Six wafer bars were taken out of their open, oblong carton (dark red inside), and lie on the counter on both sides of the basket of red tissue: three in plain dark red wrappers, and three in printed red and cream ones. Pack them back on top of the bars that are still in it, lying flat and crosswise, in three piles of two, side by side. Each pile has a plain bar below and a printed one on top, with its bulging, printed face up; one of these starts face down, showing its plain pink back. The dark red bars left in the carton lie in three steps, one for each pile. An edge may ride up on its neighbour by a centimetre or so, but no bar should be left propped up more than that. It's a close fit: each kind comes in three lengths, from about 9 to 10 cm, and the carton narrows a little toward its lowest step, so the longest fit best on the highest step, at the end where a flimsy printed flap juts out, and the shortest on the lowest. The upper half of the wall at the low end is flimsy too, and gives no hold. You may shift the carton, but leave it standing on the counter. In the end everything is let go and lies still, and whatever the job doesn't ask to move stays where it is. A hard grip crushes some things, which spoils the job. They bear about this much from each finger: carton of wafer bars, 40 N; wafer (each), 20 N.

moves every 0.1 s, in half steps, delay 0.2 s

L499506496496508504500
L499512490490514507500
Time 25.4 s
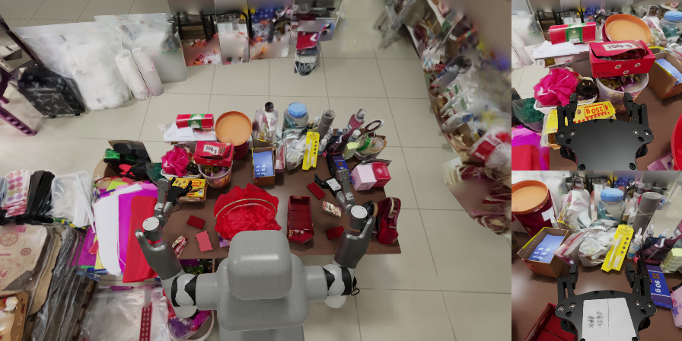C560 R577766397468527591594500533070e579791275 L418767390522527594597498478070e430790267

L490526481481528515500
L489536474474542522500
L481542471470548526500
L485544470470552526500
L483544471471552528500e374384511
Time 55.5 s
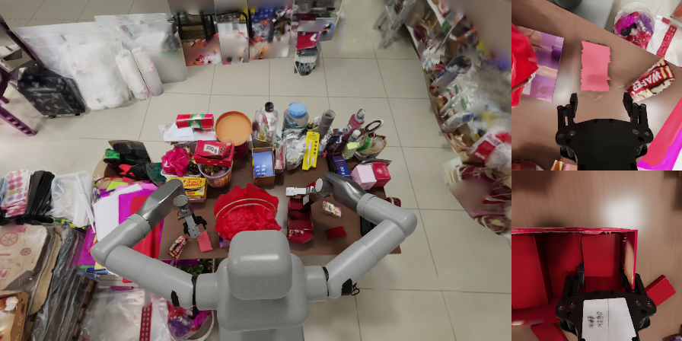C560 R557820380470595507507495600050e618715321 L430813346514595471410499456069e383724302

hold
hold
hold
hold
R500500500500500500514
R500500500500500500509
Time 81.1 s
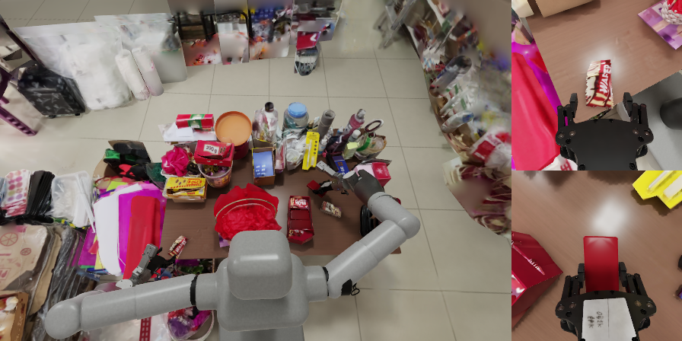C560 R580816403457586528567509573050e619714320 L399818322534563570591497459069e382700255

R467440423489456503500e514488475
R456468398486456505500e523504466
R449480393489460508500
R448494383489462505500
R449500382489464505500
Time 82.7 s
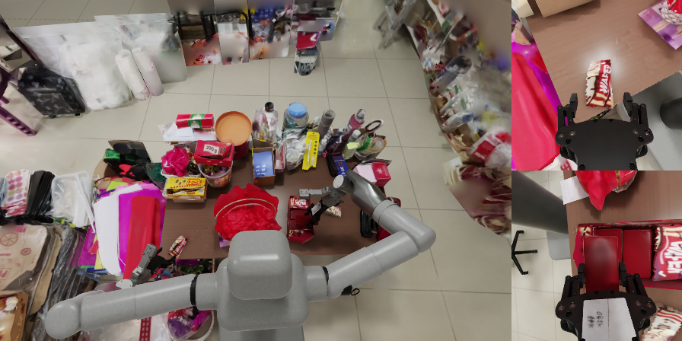C560 R559801354450582473502532595050e624709309 L399818322534563570591497459069e382700255

R482522501482500490500
R482520501489500494500
R482514501e493514515
R489510500e501516504
R492508500
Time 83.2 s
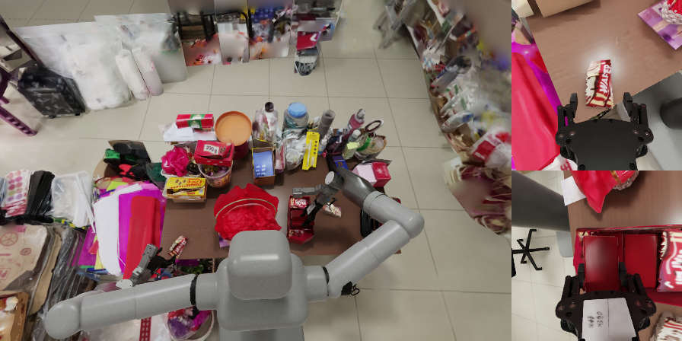C560 R555805355454581465504542591050e619709318 L399818322534563570591497459069e382700255

R497510500500500503500
R500512500500500506500
R500520500500500511500
R500528500500500514500
R503528500500502508500
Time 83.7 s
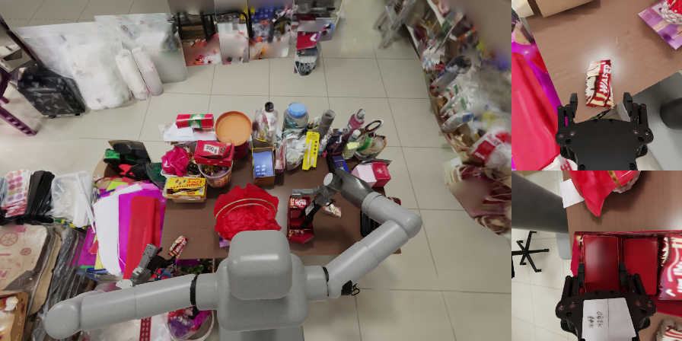C560 R554807355451580465502542591050e619712319 L399818322534563570591497459069e382700255

R503522500
R500510500
hold
hold
hold
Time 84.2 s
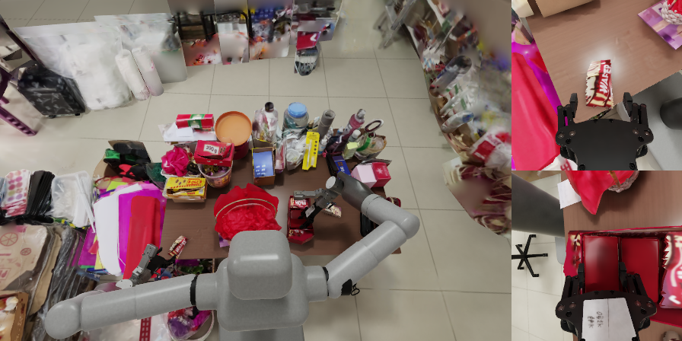C560 R554812355447577465501542591050e619715320 L399818322534563570591497459069e382700255

hold
hold
R500500500499500501514
R500500500500500500508
R500500500500500500505
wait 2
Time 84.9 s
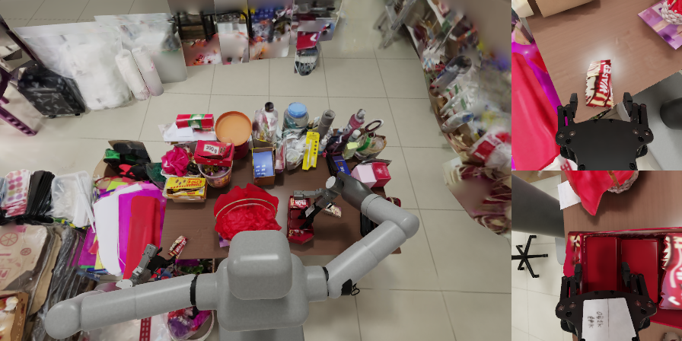C560 R554812355447577465501542591059e619715320 L399818322534563570591497459069e382700255

hold
R504484501501502499500
R507466504504504496500
R539448520511508489511
R567438535516514485511
R591452551520518483508
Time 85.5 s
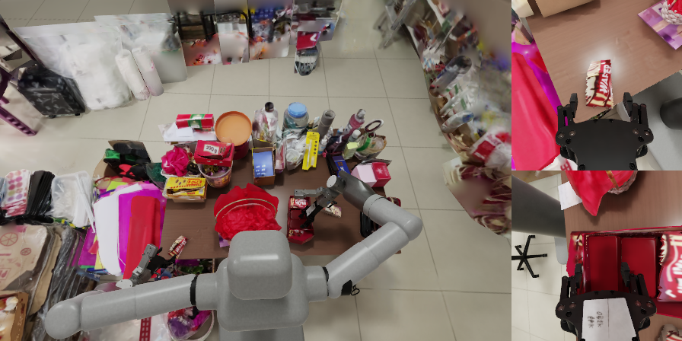C560 R556808356448579468504540592060e620713317 L399818322534563570591497459069e382700255

R604472555523518483500
R611496557521520482500
R611508557521520482500
R605534551519520482500
R598552547519518482500
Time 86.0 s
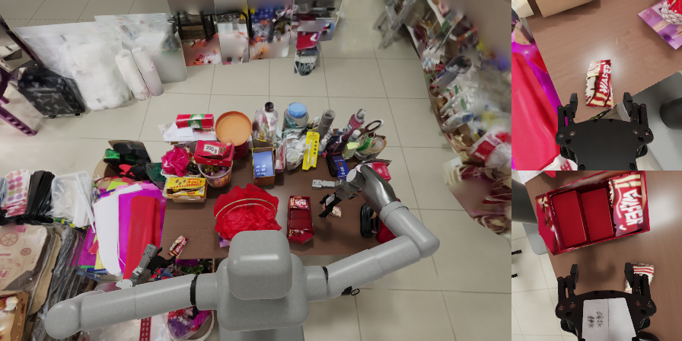C560 R581801368459591490522520595069e627711305 L399818322534563570591497459069e382700255

R577568531513514485500
R556570521509512489500
R532556508504508493500
R517538500
R507520499
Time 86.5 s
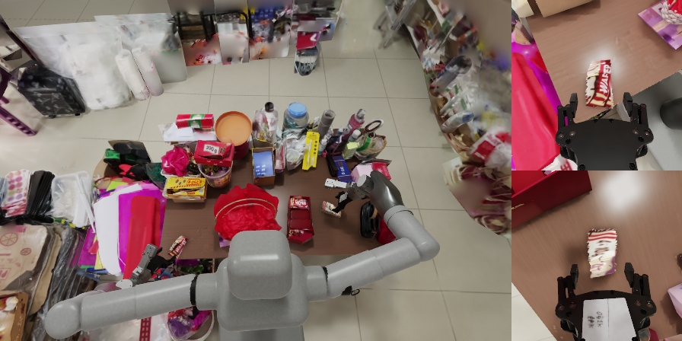C560 R600814379471595508536503593069e627714303 L399818322534563570591497459069e382700255

R503508497
hold
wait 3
R496514501501498499500 L504512507499498501500
R491526506 L510524513
R489546503500496500494 L518544519500500500494
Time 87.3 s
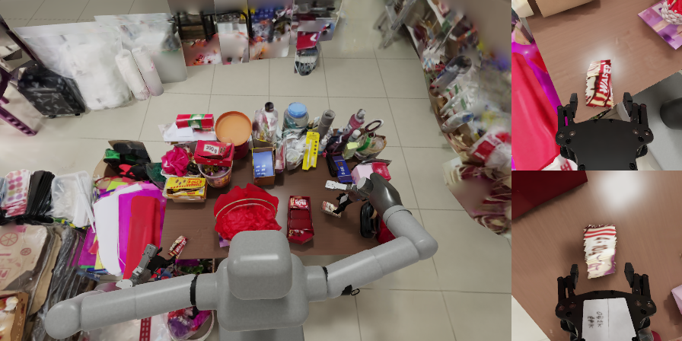C560 R602818379472596509537502593069e627715305 L398818322533563570591498459069e382701256

R491560503499494499494 L517560520500498500494
R494556500497496500494 L514560514499500499495
R496546499 L510550507
R500530500 L503532506
R499520499e490496518 L503522503
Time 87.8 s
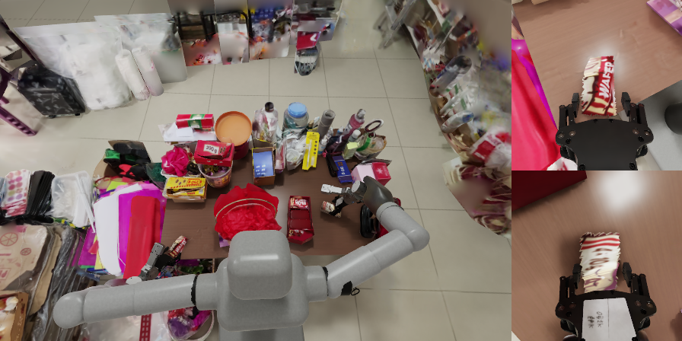C560 R599829380472596509534502594063e624717312 L402830326532563571592498460064e378710261

R499508501501500499494e493492513 L500510500500500500494
R503502500500500497494 L500504497500500500494
R500498503500500500488 L500502497500498500488
R500500503500500500488 L500502497500500500488
R500500500500500500490 L500502497499500501489
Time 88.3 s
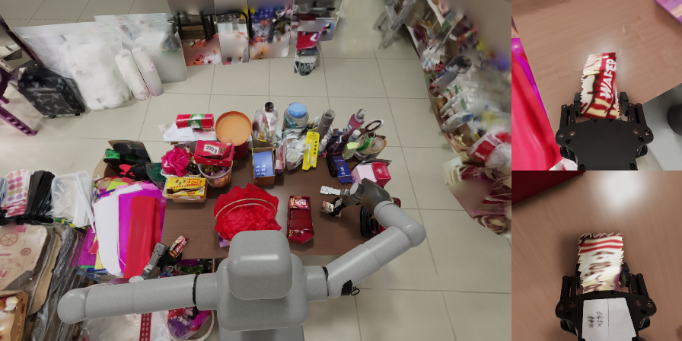C560 R599832380472596509535502594055e622717315 L402833327532563571592498460057e377715263

R500500500500500500493 L499502496499500501494
R500500500500500500494 L500502497499500501494
R500500500500500500494 L500502497500500500494
R500482500500498500504 L500486497500504497504
R500466500 L500468497501508496500
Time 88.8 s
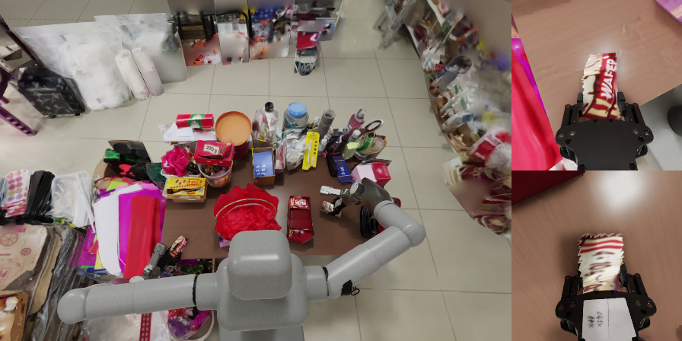C560 R599832380472596509535502594051e622716314 L402833327532563571592498461050e378714263

R496426501500494500500 L503426506507514493500
R490394498500490497500 L511396511513522490500
R475376502503486497500 L522388514516530487500
R462374498503482500500 L537390515517536486500
R429402488501480499500 L556408515520540483500e504482501
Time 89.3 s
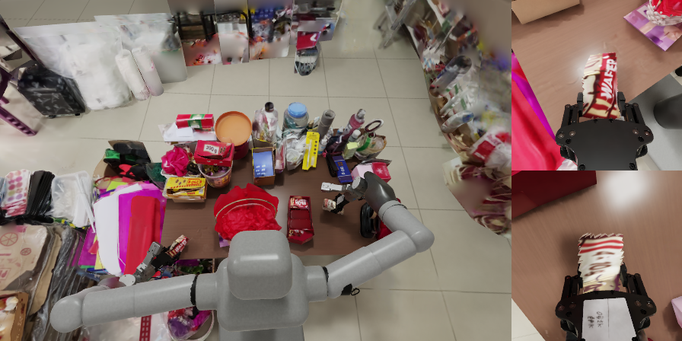C560 R598817379474596505529503596051e625712309 L406819326547558567584492447050e379706258

R403432480501478496500 L571428515520542480500e497502514
R383466469500476497500e493490513 L586456511517542480500
R379486467500478497500e488496525 L592470514519542479500
R392504466499482499500 L588476513516538482500
R407508470499484499500 L575480514514530486500
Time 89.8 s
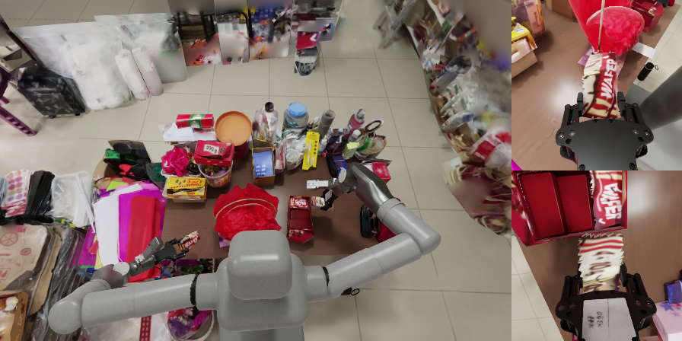C560 R580799374476597501514503599051e625706306 L421802327575541552561490421050e380704258

R441508479499490499500 L551484509510520490500
R462506487499494499500 L532488508507512493500
R483504494e501516504 L514492506506504497500
R492500497e504516499 L506494506
L501494504
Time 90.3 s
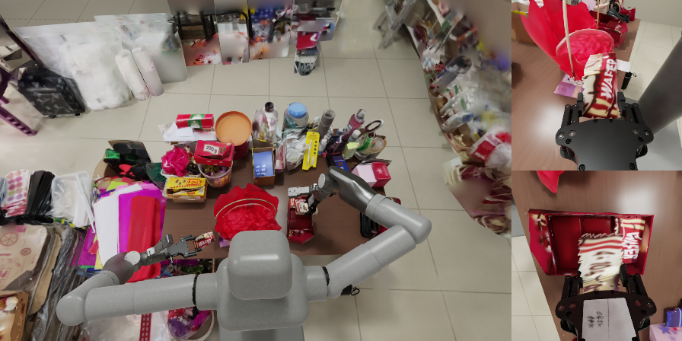C560 R560801368478597497503503600051e621705313 L437799328589527535539491408050e378713263

L501494504
L501494504
L501496504
hold
hold
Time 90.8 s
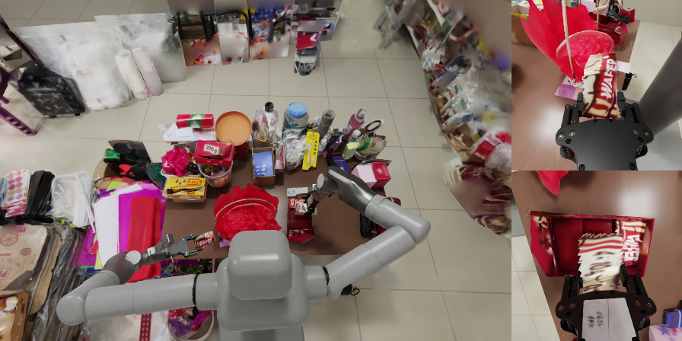C560 R560801368478597497503504600051e621707313 L438798328590527536539492408050e378713263

hold
R496510499500500497500
R489520497499500493500
R482524496499498493500
R477524497499498496500e488518525
R479520498e491522520
R480514500
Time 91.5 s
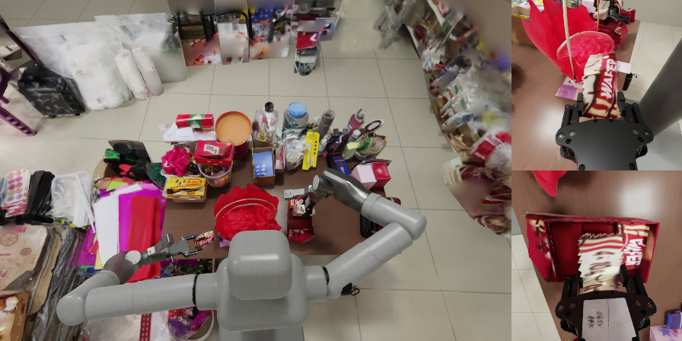C560 R558804368481598497503504600051e619707317 L438798329590526536539493408050e378713263

R486510503
R490508501
R496510501
R499512501500500503500
R499520501500500508500e509518492
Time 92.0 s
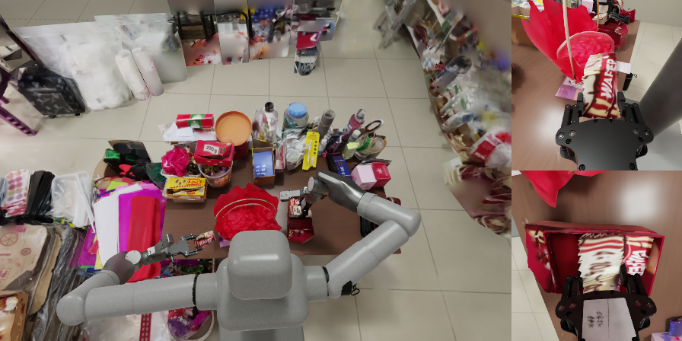C560 R554807367482598496503504600051e618710319 L438798329590526536539493408050e378713263

R501528501501500513500
R501526501500502508500
R503518500
R499508501
hold
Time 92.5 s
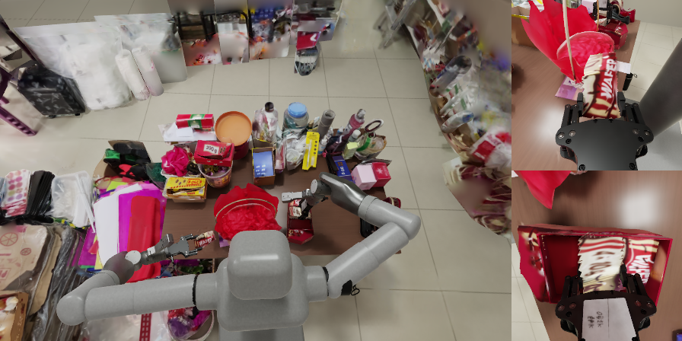C560 R554812367476597496503505600051e620713318 L438798329590526536539493408050e378713263

hold
hold
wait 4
R500500500500500500514
R500500500500500500507
hold
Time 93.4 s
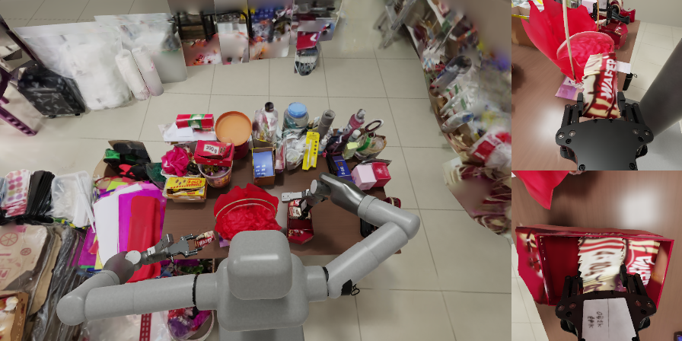C560 R554813368476597496503505600052e619714319 L438798329590526536539493408050e378713263

hold
hold
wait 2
R501484499 L516496499501506496500
R500468497499498501500 L530492499503512494500
R497430489497498506500 L565480501506520489500
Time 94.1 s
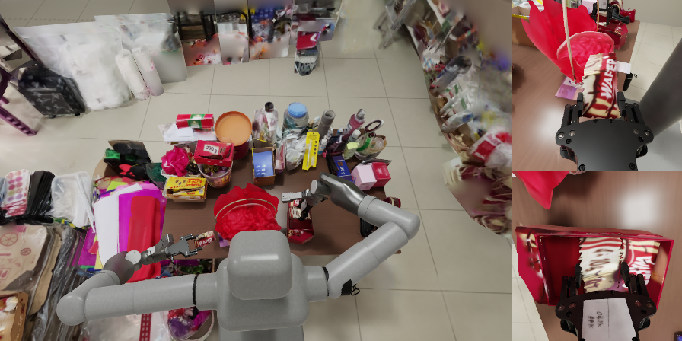C560 R554813367476597496503505600058e620713318 L438798329590526535538493408050e378714263

R496402479496498507500 L592470500510528485500
R492390469494496508512 L610458499510528482500
R489390457493496510512 L612454500506524483500
R487392449493496510508 L616456502502520490500
R484394446493496510500 L617460506500516497500
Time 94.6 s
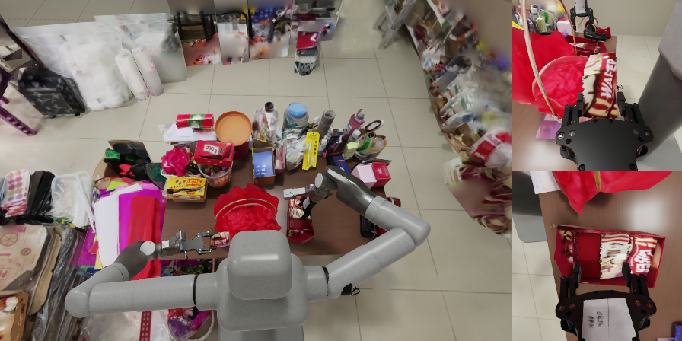C560 R552793360471595489500512599065e623709311 L458791328597514518519495402050e377722268

R468404442493496510500 L619464510497514503500
R456414437494498508500 L620470512494512508500
R447442443497498506500 L621474516493510513500
R443464455499498504500 L621476516491508514500
R457484470e487470510 L621478519491508517500e527578568
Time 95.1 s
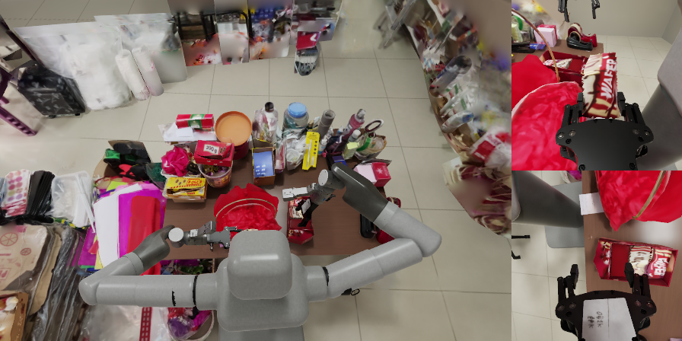C560 R544770345464591480496519598069e626705304 L488784331598517506508490401050e378732277

R472494483e489472508 L621480519491506517500e543586581
R490500493 L606482520493504513500
R499500496 L589486514494506511500
L559490512498504507500
L538492508499502504500
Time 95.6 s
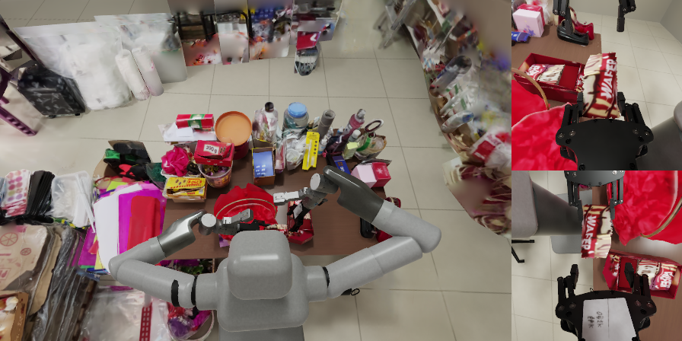C560 R536766340462590480495520598069e624701305 L516781336594533499506482402050e386748295

L515498504
L504498501
hold
hold
hold
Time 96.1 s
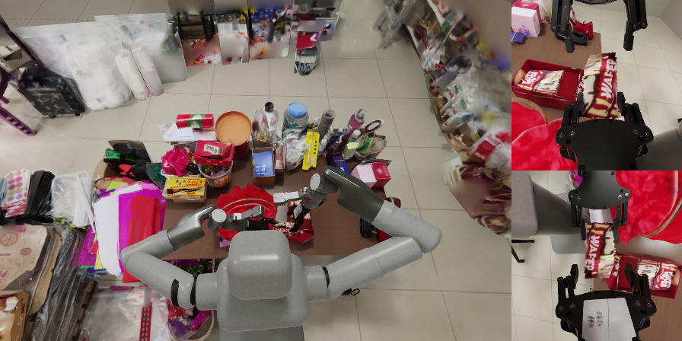C560 R536766339463590480495520598069e624701306 L523780338593536498505482402050e391752302

R496510499 L500502500500500500507
R490518496
R485532490500498500495
R479542487500498500495
R480540486499498501494
R485534487
R489522491
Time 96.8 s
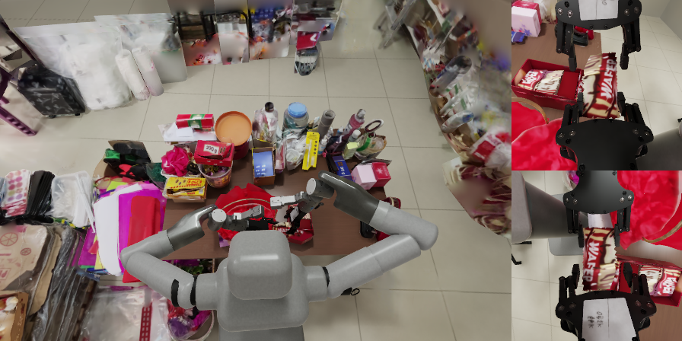C560 R533773338462591481495519598065e623702308 L523780338593536498505482402050e391752302

R493514493
R496508496500500500495
R497504497500500500495
R499502499500500500494
R499500499500500500494
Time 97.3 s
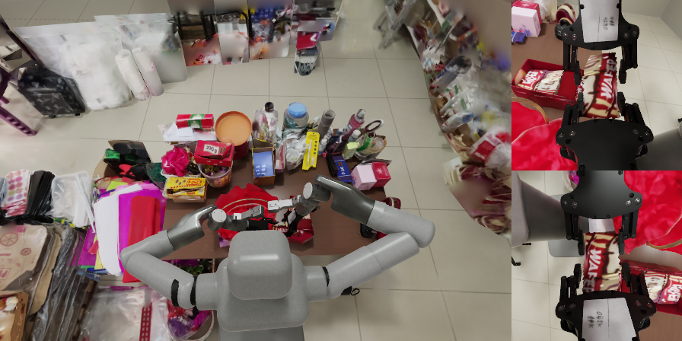C560 R531777337462591481495519598059e623704309 L523780338593536498505482402050e391752302

R499500499500500500494
R499500499499500501494
R500500500500500500494
R500500500500500500494
R500500500500500500494
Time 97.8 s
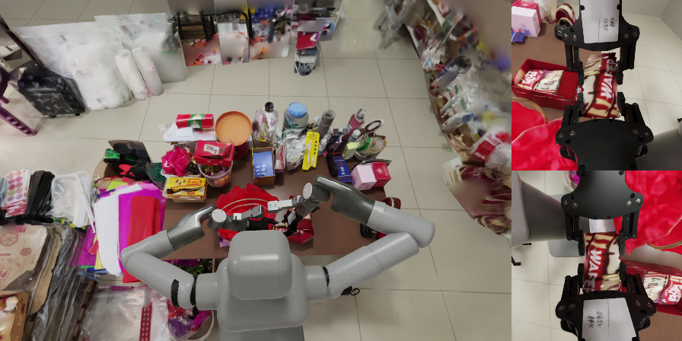C560 R531777337462591480495519598050e623704309 L523780338593536498505482402050e391752302

R500500500500500500495
R500500500500500500507
hold
hold
hold
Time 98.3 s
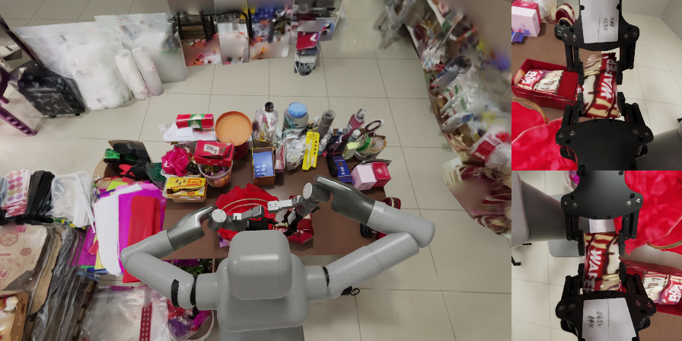C560 R531777337462591480495519598050e623704309 L523780338593536498505482402050e391752302

hold
R500500500500500500505 L499500501500500500520
L499500501500500500520
L500500500500500500514
hold
hold
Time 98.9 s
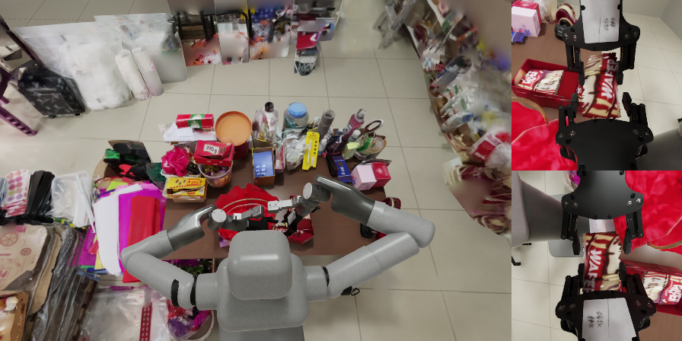C560 R531777337462591480495519598050e623704309 L523780338593536498505482402068e391752302

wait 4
R518502504500500503500 L487496501
R535504510503502506500 L476490501
R569526528508506514500 L449480505500502500500
R593544541514508520500 L429472507
R597568548511514523500 L428474517501504501500
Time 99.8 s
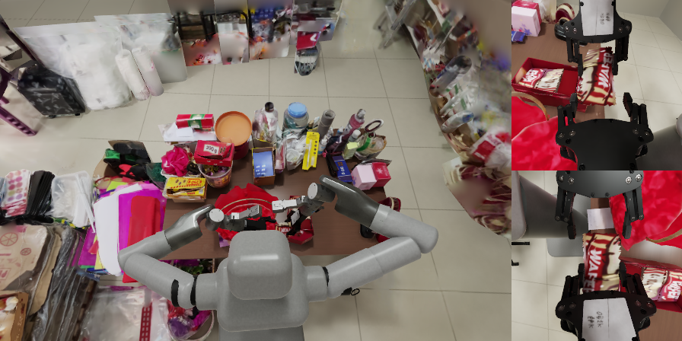C560 R537778338460590482493516598050e626707304 L520779337593535497504481402069e389750300

R587582552512514524500 L435478516501508501500
R573586543510512521500 L455484516
R557578536507510518500 L472490514500502500500
R538556525504506510500 L487494507
R527538513501504504500 L496498507
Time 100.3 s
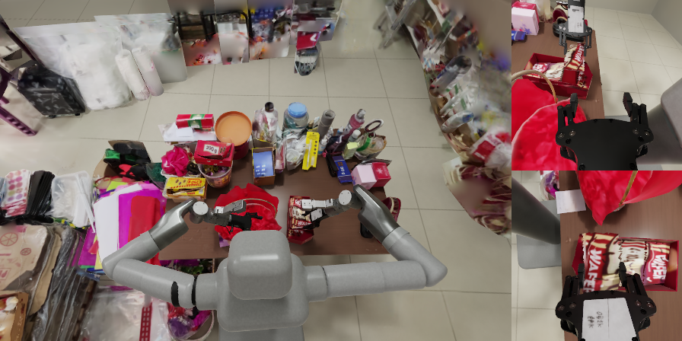C560 R557795351441581497499502600050e632720285 L505773339593536492498481402069e383742294

R510518504
R503508500
hold
hold
hold
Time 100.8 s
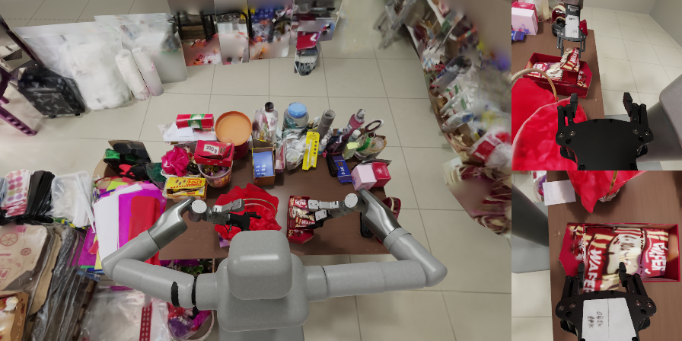C560 R561802354439579500501501600050e632721286 L504773340593535491498481402069e383742294

R494508500493502501500
R490514501486502500500
R489522503490500496500
R483524503496500493500
R482520498
R482512496
R489510497
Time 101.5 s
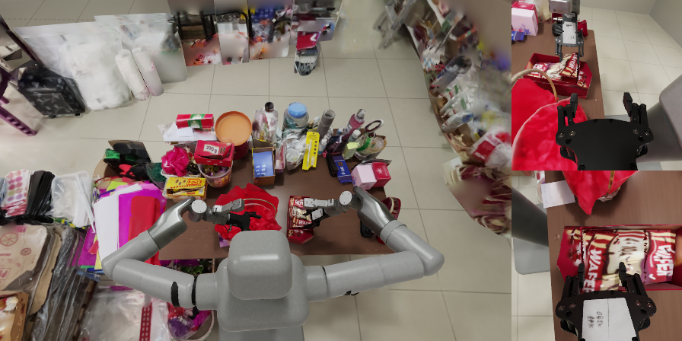C560 R558805355440580496503507600050e631718293 L504773340593535491498481402069e383742294

R492508497
R496510499500500503500
R499512499500498506500
R501514499497500508500
R503512500498500513500
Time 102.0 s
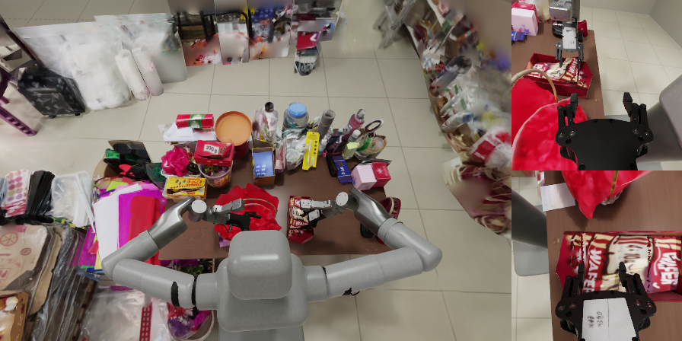C560 R555808354439579496502507600050e630717296 L504773340593535491498481402069e383742294

R504510499500500506500
R504506499
hold
hold
hold
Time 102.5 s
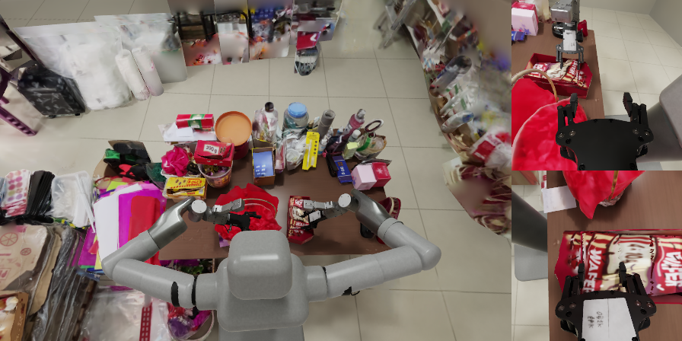C560 R556810354435576495502508600050e630718297 L504773340593535491498481402069e383742294

R500500500500500500514
R500500500500500500509
R500500500500500500505
hold
hold
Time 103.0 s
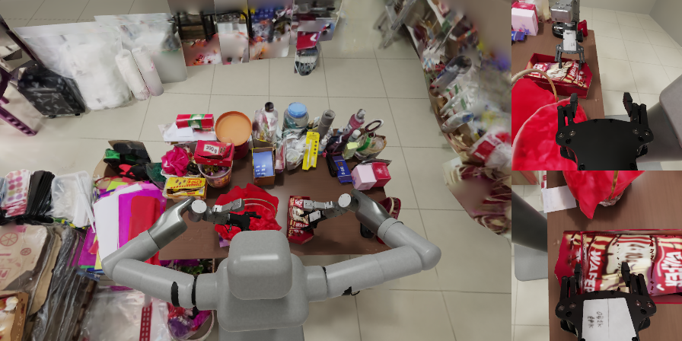C560 R556810354435576495502508600059e630718297 L504773340593535491498481402069e383742294

hold
R504484501
R507468504501500496500
R535444525507502487511
R559426540510502482511
R567436552513502482508
R564452549512502483500
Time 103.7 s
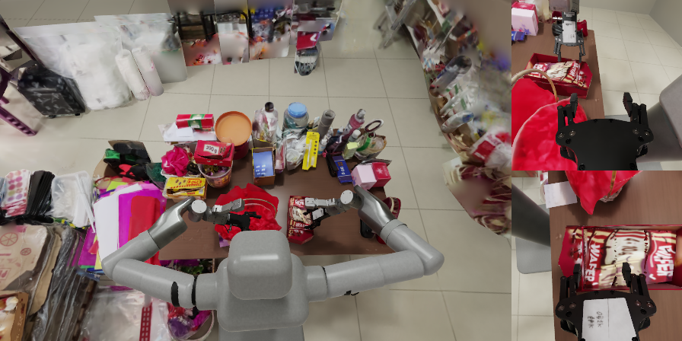C560 R559804355439579495501508600062e631718293 L504773340593535491498481402069e383742294

R549472533506504489500
R531482523504502493500
R515492510
R506496506
hold
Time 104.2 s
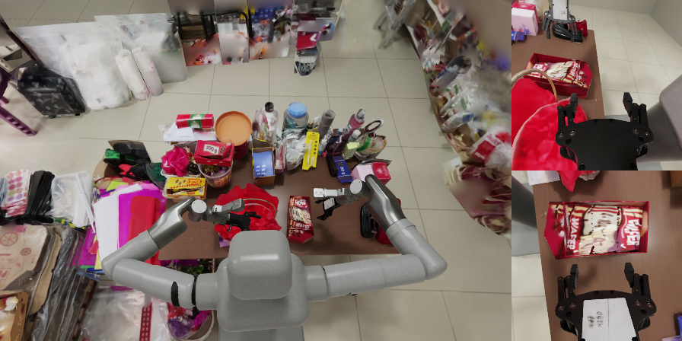C560 R573794364450586501503500600069e631717290 L504773340593535491498481402069e383742294

hold
hold
hold
hold
hold
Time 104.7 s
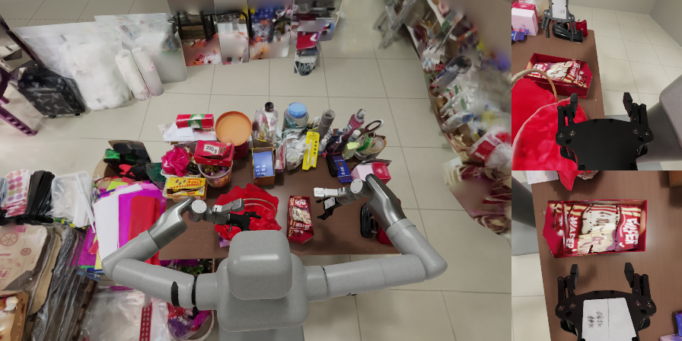C560 R573794364450587501503500600069e631717290 L504773340593535491498481402069e383742294

hold
hold
hold
hold
hold
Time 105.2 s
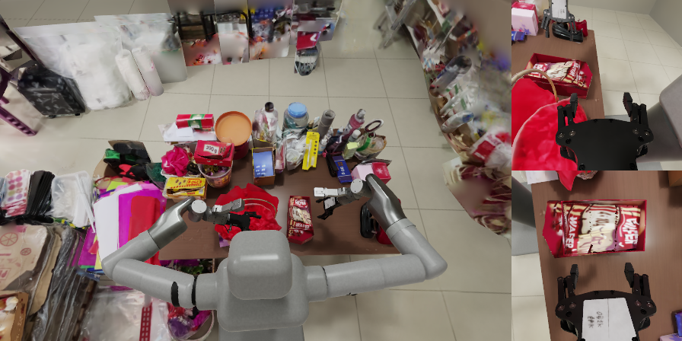C560 R573794364450587501503500600069e631717290 L504773340593535491498481402069e383742294

hold
hold
hold
hold
hold
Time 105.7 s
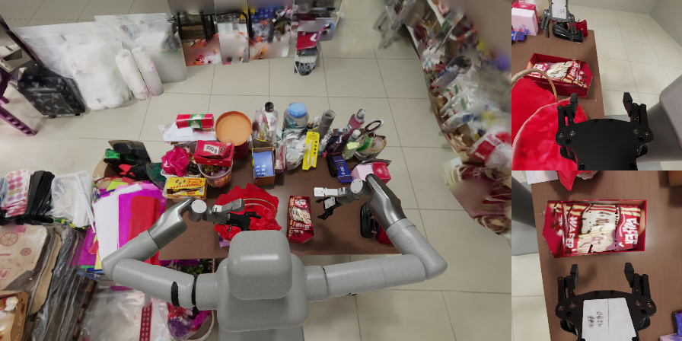C560 R573794364450587501503500600069e631717290 L504773340593535491498481402069e383742294

done
